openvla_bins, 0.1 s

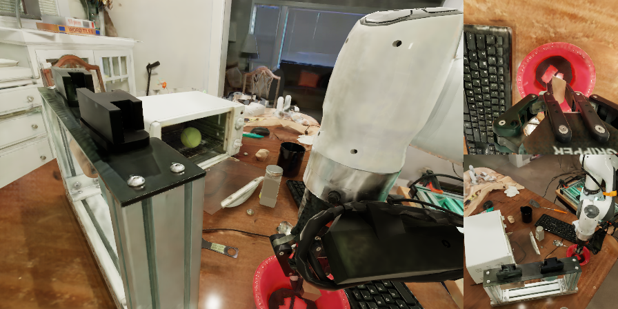R 110 189 338, -10 89 45, -98 -2 -18, 21. Camera 384, 11 -89 -45

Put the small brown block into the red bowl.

128 128 128 128 128 128 0
